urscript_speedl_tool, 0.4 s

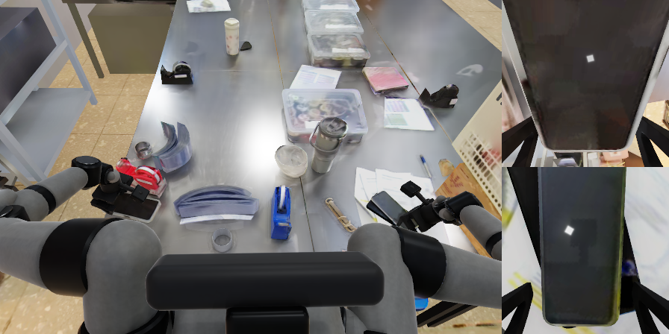R 523 824 484, -18 94 29, 85 0 52, 85. L -410 788 523, -16 99 3, -23 -1 -97, 80. Camera 851, 2 76 65, 100 -2 0

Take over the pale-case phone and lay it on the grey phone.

speedl(in_tool([0.029, -0.011, -0.051, 0.00, 0.00, -0.03]), a=5) # right
rq_move(0) # right
speedl(in_tool([0.000, 0.000, 0.000, 0.00, 0.00, 0.00]), a=5) # left
rq_move(146) # left
